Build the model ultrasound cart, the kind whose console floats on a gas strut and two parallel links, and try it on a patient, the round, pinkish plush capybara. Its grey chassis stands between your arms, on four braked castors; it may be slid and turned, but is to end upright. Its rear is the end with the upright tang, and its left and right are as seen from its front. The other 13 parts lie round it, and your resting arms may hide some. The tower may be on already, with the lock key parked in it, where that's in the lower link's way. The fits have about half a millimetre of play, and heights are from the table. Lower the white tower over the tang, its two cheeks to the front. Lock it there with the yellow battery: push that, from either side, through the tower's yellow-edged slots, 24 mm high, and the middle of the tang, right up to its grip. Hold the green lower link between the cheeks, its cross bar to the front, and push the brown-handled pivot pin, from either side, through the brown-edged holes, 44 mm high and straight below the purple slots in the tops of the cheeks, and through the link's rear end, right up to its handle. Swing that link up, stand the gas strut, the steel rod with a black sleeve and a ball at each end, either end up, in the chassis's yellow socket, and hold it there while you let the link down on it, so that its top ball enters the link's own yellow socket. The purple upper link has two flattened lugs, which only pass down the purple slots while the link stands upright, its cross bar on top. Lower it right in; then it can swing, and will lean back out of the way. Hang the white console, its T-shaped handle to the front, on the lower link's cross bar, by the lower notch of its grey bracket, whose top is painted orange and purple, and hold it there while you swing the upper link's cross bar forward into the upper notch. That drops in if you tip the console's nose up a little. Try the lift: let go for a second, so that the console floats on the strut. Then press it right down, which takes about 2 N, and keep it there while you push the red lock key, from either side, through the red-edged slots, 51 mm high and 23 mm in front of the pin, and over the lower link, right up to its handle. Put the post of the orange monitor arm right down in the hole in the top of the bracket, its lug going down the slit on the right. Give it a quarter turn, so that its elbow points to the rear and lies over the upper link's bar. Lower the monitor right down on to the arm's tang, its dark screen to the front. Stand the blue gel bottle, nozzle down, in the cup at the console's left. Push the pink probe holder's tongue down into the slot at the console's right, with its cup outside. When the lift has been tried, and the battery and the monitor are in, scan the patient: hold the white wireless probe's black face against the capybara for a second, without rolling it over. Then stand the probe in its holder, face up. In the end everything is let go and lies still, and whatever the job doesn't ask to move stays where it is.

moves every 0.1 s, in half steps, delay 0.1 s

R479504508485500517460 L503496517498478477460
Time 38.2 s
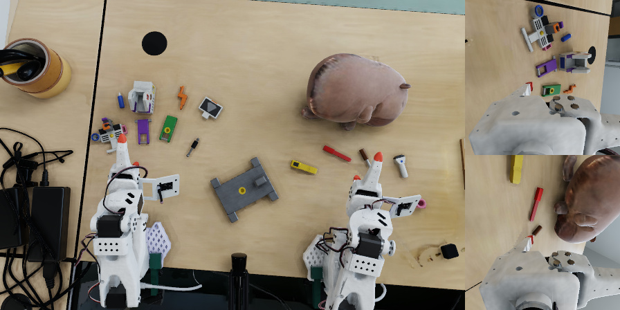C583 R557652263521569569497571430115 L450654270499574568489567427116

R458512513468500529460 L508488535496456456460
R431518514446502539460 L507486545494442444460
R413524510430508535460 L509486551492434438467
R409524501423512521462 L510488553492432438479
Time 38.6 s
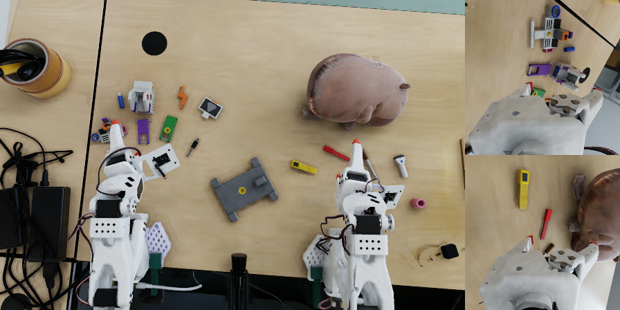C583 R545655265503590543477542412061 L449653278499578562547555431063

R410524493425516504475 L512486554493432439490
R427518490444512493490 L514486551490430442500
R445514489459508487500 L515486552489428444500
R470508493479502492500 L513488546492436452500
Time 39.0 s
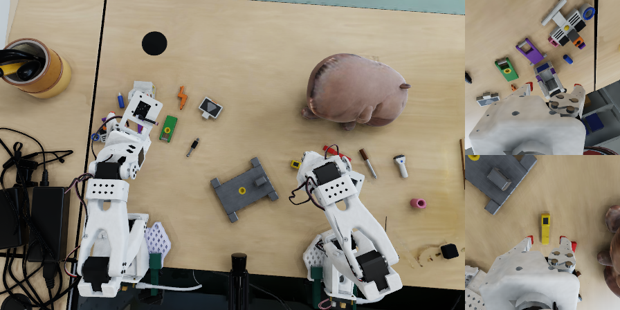C583 R531659263506600501465503406036 L450651288500582557594520471053

R491504496493498497500 L512488539495446460500
L511492523497472479500
L509494509
L510498502
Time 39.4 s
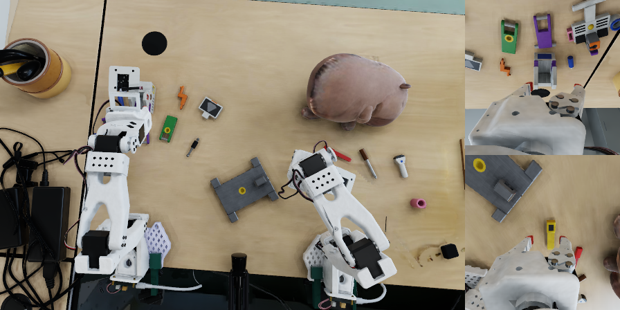C583 R530659263507600499465501406036 L451650293500584554600502496053

L510498502
L510498502
L508496502
L504498502
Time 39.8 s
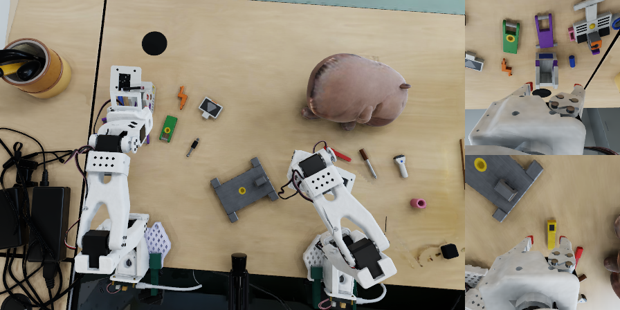C583 R530659263507600498466501406036 L451649293501584555600502495053

hold
hold
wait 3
R494502504
R488504506502498501500
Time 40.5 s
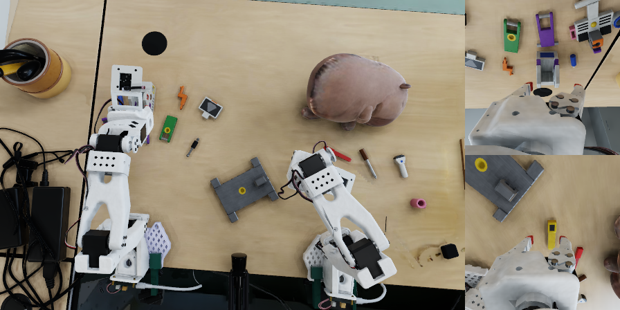C583 R529659263507600498467501406036 L452649293501584555600502494053

R488504507
R489504508
R488504507
R488504507
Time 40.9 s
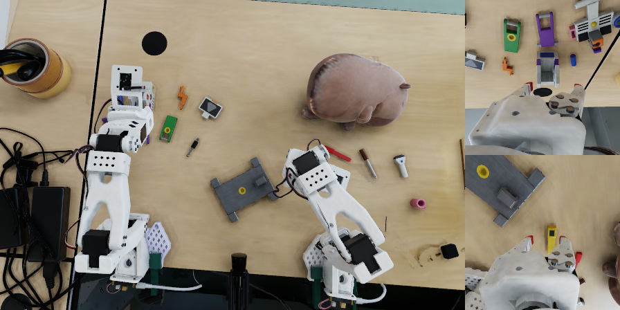C583 R527660264508600498467500405036 L452649293501584555600502494053

R487504509
R490504506
R498506504
R505510504
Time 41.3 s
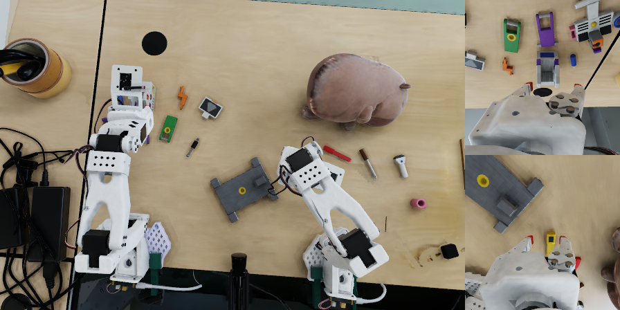C583 R525661265508600498468500405036 L452649293501584555600502494053

R506512505
R509514504
R509516504
R507512503
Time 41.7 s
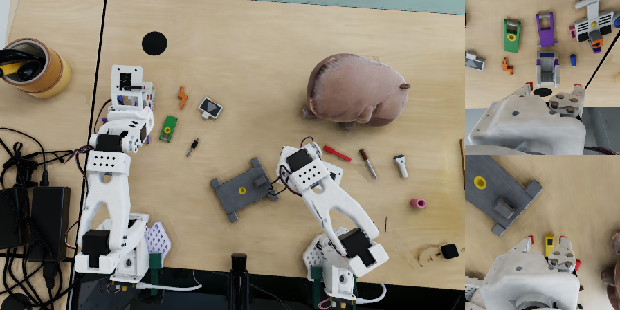C583 R525663265507600499469501405036 L452649293501584555600502494053

R511510505
R512512508
R511510505
R509510504
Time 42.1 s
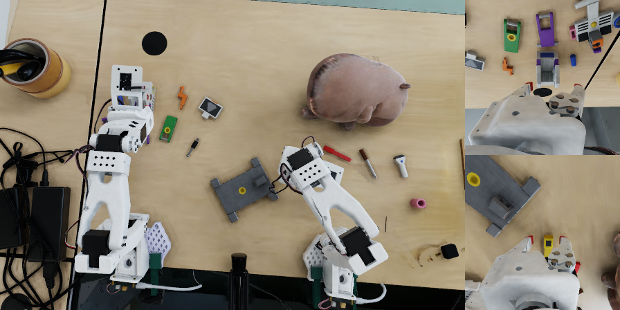C583 R526664266507600499469501405036 L452649293501584555600502494053

R511514505
R511512505
R511510505
R511512505
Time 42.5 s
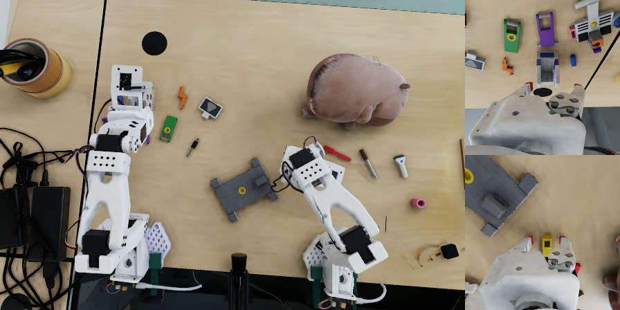C583 R527666266507600499469501405036 L452649293501584555600502494053

R509510504
R511510505
R500500500500500500500
R500500500
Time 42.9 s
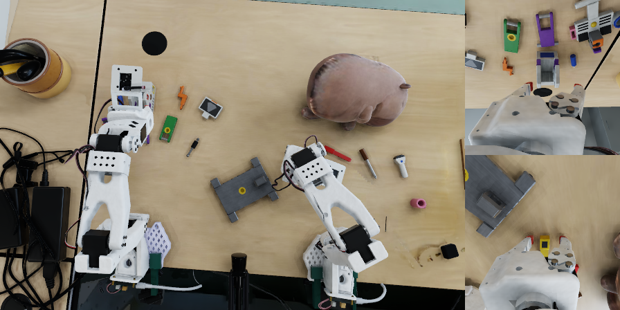C583 R528667267506600500469502405036 L452649293501584555600502494053

hold
R504504500
R506502501498506499500 L504510515503500499500
R508500502496508498500 L507520528
R506500501496506498500 L505514522
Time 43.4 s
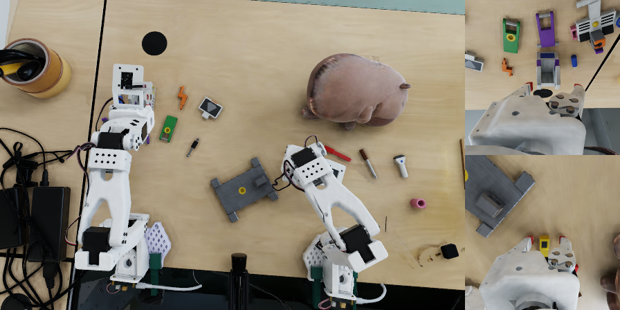C583 R528667267507600499469501405036 L452652295502584554600502494053

R506500505 L503514512
R505500509502502501500 L503518508500500500500
R506502507 L501516503
R506502507 L500514500
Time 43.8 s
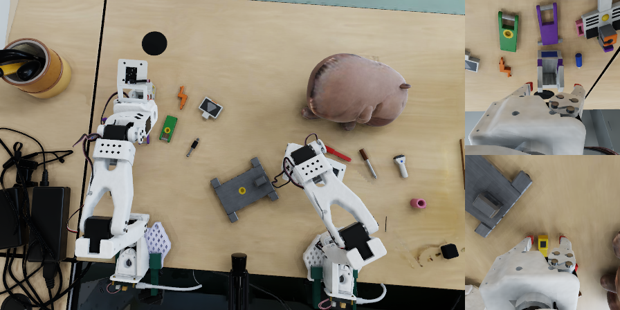C583 R528667267507600498468501405036 L452654297502584555600502494053

R506502507 L500516500
R506502507 L501518498
R505502504500502500471 L495514497
R505502504500502500472 L490506498499500502500
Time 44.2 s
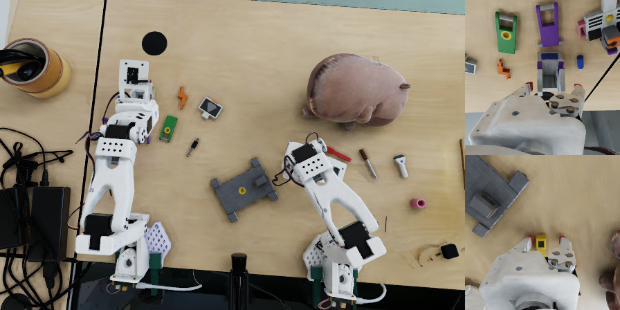C583 R528666269507600500467502405026 L452656298502583556600502494053

R504502502498500499482 L490504498
R504502502500500500495 L490504498499498502500
R504502502500502500495 L492502498499498502473
R504500500500502500495 L495504497499498502473
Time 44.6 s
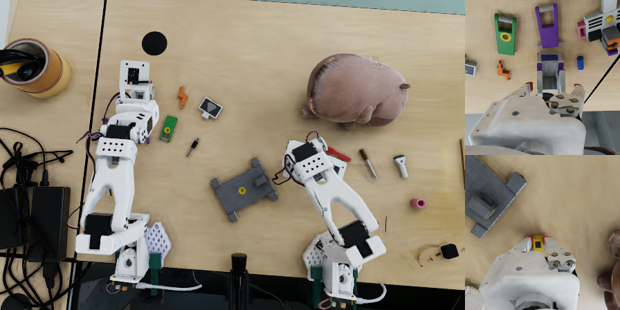C583 R528666269507600499467502405013 L452656298502583556600502493044

L495502497500498500482
L495502497500498500491
L495504497497498501491
L496504498497498501491
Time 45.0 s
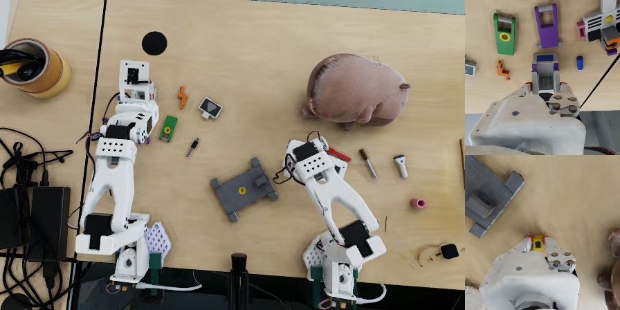C583 R529666269507600499467502406013 L452656298502583556600503493036

hold
L496502500
L496502500
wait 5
L512466494504516506490
L523432489507530514490
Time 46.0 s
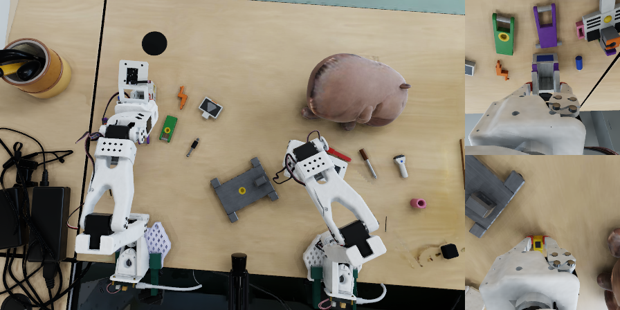C583 R529666269507600499467502406013 L452656297501584554599505490035

L547446471513564528490
L566462465526594539490
L571482454525602545490
L564486455527600546490
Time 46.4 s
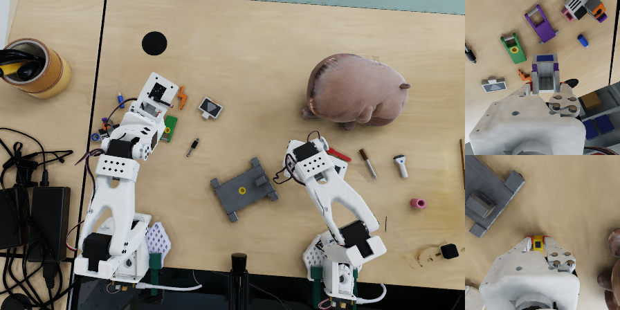C583 R529666269507600499467502406013 L460651289510583555573531440035

L565482462532600544490
L564482464534598545490
L564482464537598544490
L563480466541598544490
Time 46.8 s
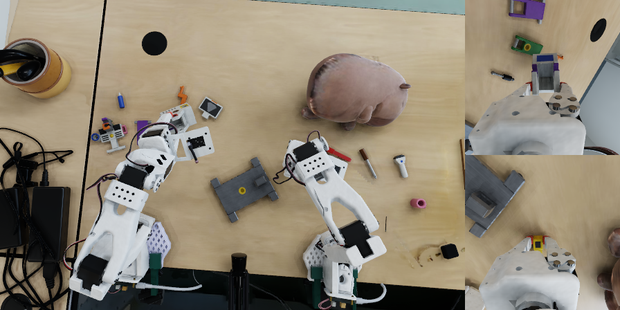C583 R529666269507600499467502406013 L472649282524578558502559420035

L560482462544598543490
L557482459546596542490
L553482454550592539490
L549480453554592537490
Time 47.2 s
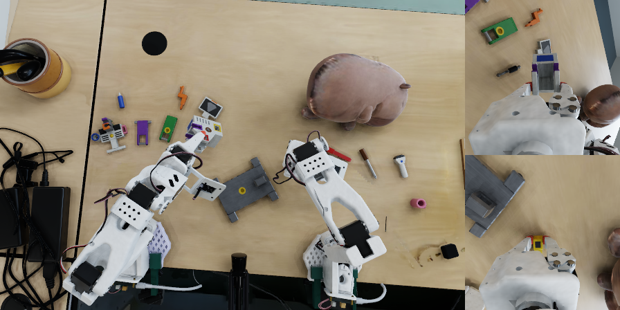C583 R529666269507600499467502406013 L483647274540572556434565463035

L549480453556592536490
L549480453560592533490
L552484452561590531490
L555486453561590529490
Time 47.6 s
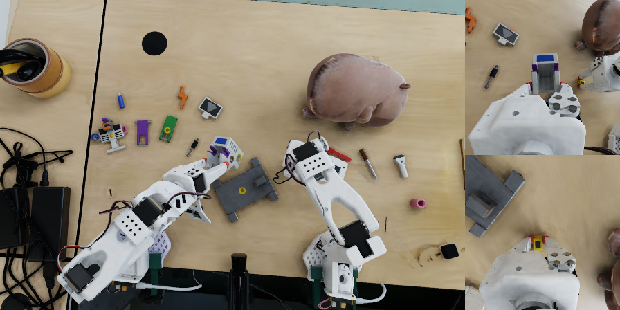C583 R529666269507600499467502406013 L492646265556566550417541539035

L556484458563584526490
L556480460562578518490
L545484466546558511490
L533490473530538503490
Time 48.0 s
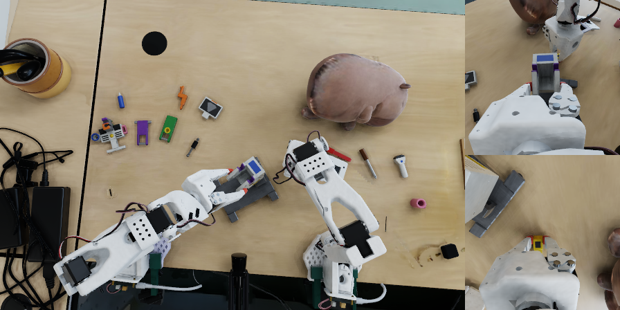C583 R529666269507600499467502406013 L501646258568562540448502585035

L521498483514520498490
L517502488503508493490
L509500491501504494490
L507496490502506496490
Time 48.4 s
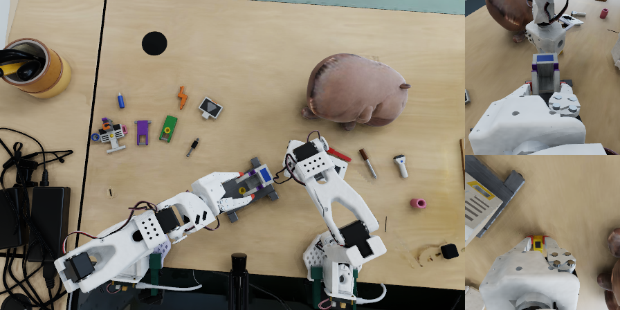C583 R529666269507600499467502406013 L503647257571559539454497589035

L506494492502504496490
L507492490500504496490
L507492490500504496490
L506492492502504496490
L503494495
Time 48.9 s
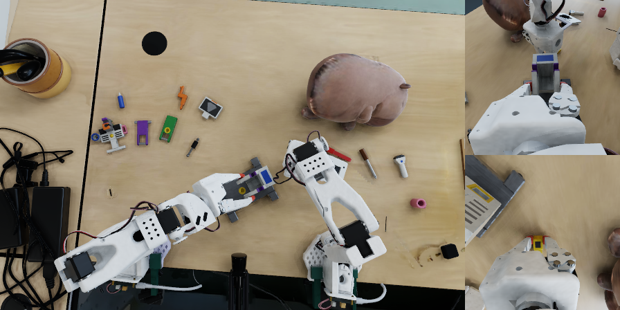C583 R529666269507600499467502406013 L504647256572559537456497590035

L503496495
L502498496
hold
hold
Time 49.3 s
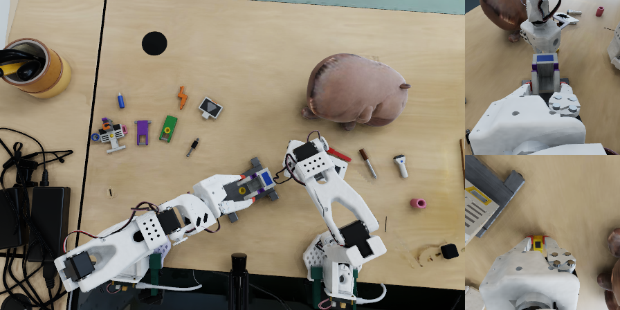C583 R529666269507600499467502406013 L504647256572559537456497590035

L499498506504500497490
L501500512508500497490
L502500510505498498490
L500502504
L498502504
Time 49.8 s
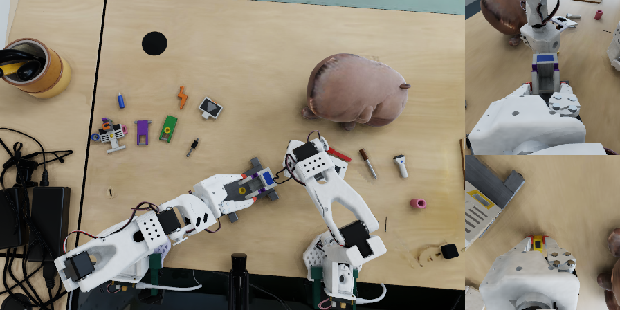C583 R529666269507600499467502406013 L504647256573557538457496590035

L498500504
L500500504
L498502504
hold
hold
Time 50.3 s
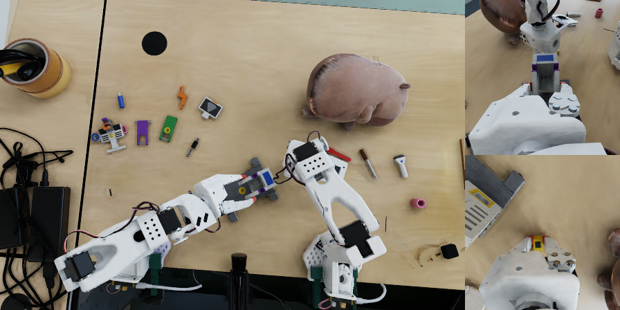C583 R529666269507600499467502406013 L504647256573557537457496590035

hold
L500500504
L499498506501498503490
L499502506
L500504504
L499508502
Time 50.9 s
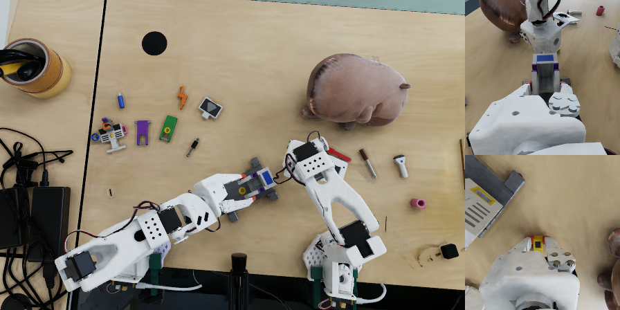C583 R529666269507600499467502406013 L504648256572558538457495590035

L499510502
L499510502
L499510502
L498508504
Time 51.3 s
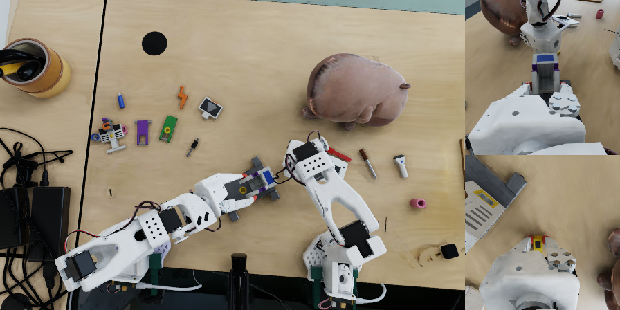C583 R529666269507600499467502406013 L505648257574555538457495590035

L499504502
L499504502
L499504502
L497506501
L497506501
L499504502
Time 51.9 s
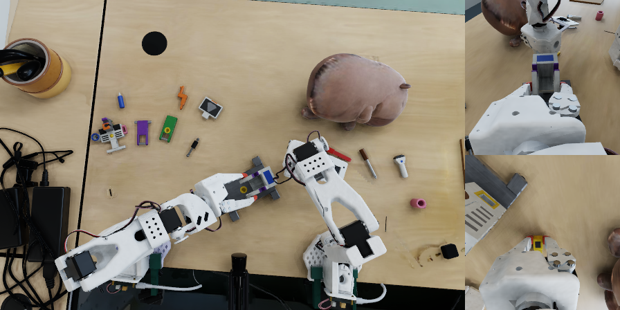C583 R529666269507600499467502406013 L505648257574554539457495590035

hold
L497504501
hold
hold
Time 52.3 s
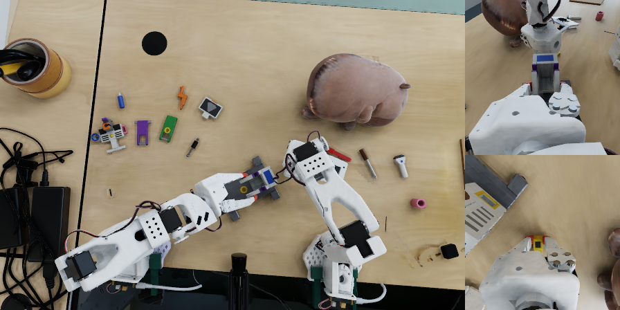C583 R529666269507600499467502406013 L505648257574555539457495590035

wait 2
L500498496500502500490
L500496491499502497490
L500500491
L499508493
L501510494
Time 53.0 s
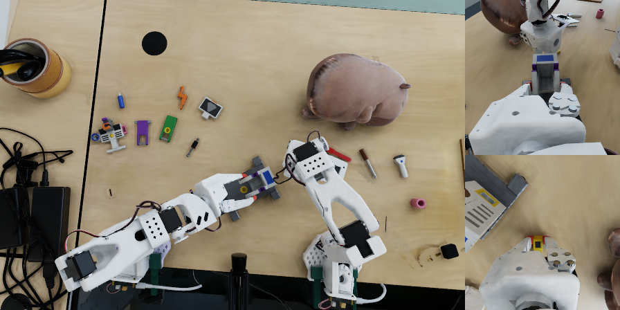C583 R529666269507600499467502406013 L505649257574555538457495590035

L501512494
L501506494
L500502496
L500502496
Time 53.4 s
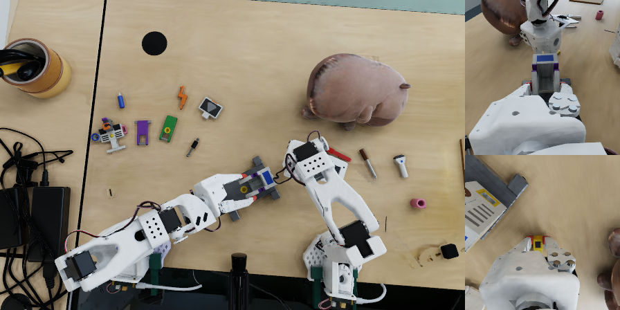C583 R529666269507600499467502406013 L505649256575554539457495590035

L501502494
L503502495
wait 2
L501496503498498504490
L503492508495496506490
L501500507496496505490
L501506503
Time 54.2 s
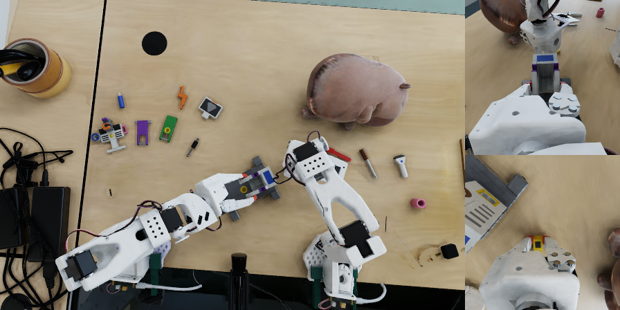C583 R529666269507600499467502406013 L505649257573557538457495590035

L501508503
L501508503
L502504501
hold
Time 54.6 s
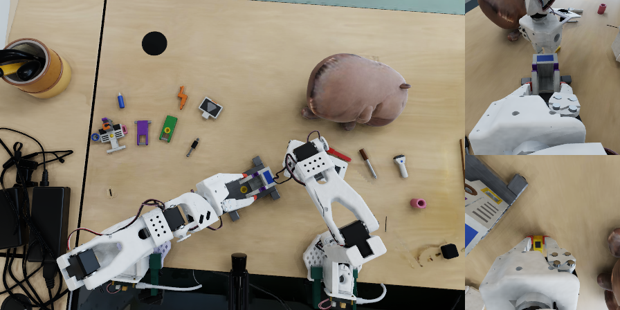C583 R529666269507600499467502406013 L505651257573557538457495590035

L503496504
L501496503
L501494503
L501496503
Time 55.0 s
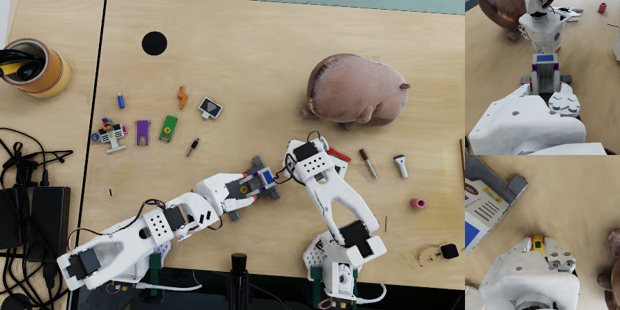C583 R529666269507600499467502406013 L505651257573557538457496590035

hold
hold
L502496501
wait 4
L500504500
L500508500
L501510503
L499512502
L499508502
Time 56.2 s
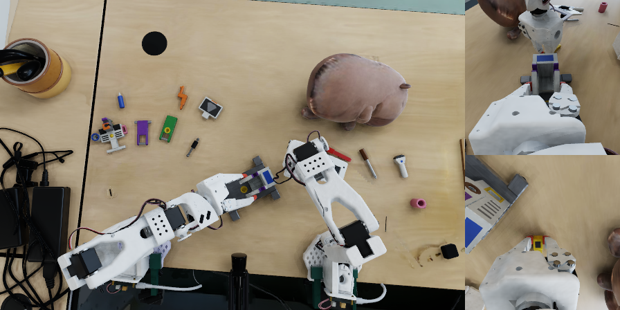C583 R529666269507600499467502406013 L505652257573556538457496590035

L499504502
L499504502
L499504502
L499504502
L499504502
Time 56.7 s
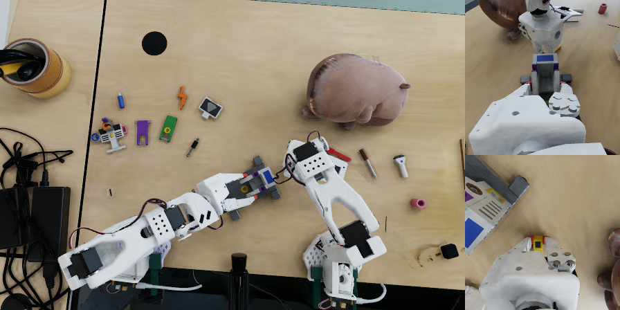C583 R529666269507600499467502406013 L505652257574556538457496590035

hold
hold
L498504499
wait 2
L498498504500498500514
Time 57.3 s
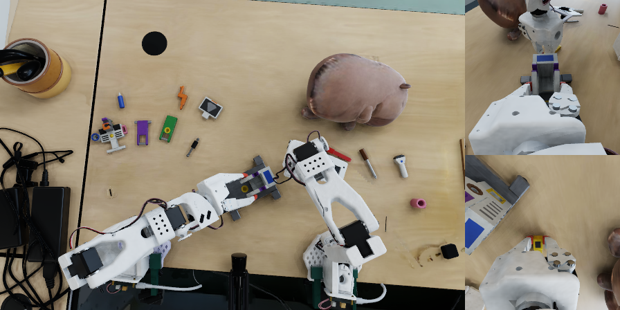C583 R529666269507600499467502406013 L505652257574556538457496590035

L499494506500498500514
L497494505500498500511
L500492500
L502490501
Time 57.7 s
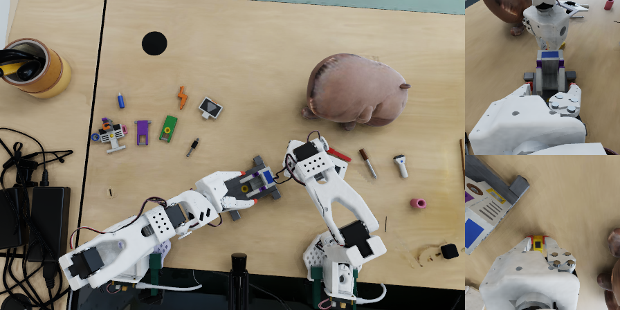C583 R529666269507600499467502406013 L504654258571558539454496589048

L503490499
L493476492
L481466484501502498500
L479452483504502495500
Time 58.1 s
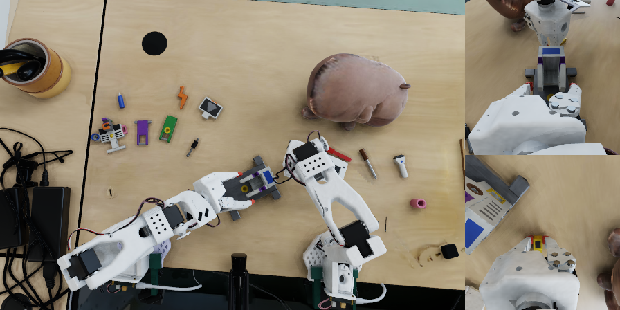C583 R529666269507600499467502406013 L502651257570560539454496589048

L481452484504502495500
L491464491503502493500
L500480496503502493500
L502490496
